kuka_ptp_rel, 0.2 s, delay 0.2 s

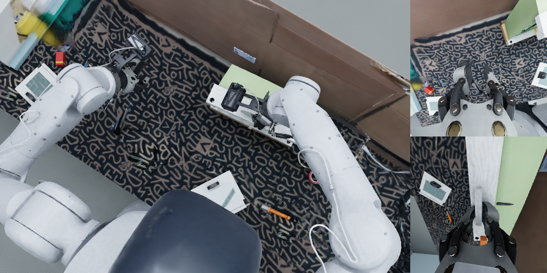R joints -156 84 144 -68 8 -40 45, 465 22 208, -3 26 -97, 99 12 0, 13. L joints 98 -43 -106 -125 37 1 -68, 398 346 218, 60 -16 -79, -26 -97 0, 21. Camera 185 14 1272, 14 9 -99, 53 -85 0

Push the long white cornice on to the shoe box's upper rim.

R: PTP_REL {A1 -0.46, A2 0.45, A3 -0.06, A4 1.69, A5 -0.02, A6 -1.03, A7 0.01}
R: GRIP(0.0)
L: GRIP(21.8)
